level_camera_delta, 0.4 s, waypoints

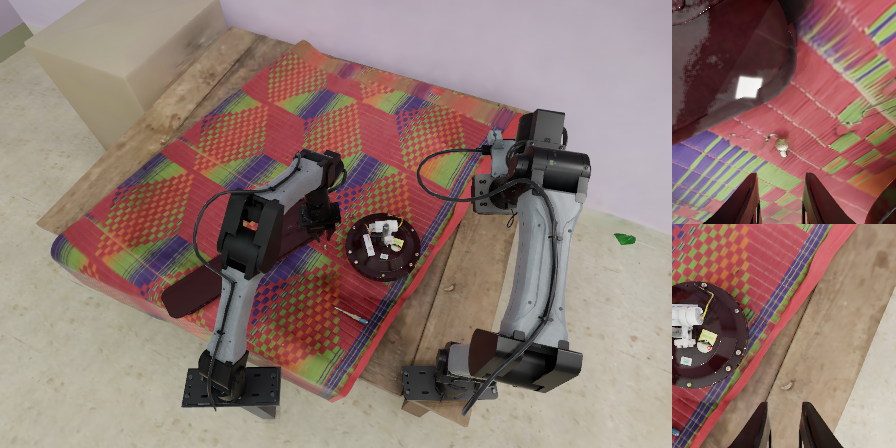R 270 605 426, -2 89 46, 100 2 0, 17. L -55 877 509, 6 98 -18, 99 -3 12, 23. Camera 923, -2 85 53, 100 2 0

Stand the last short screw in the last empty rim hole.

R500500500500500500499 L501519500500492504499
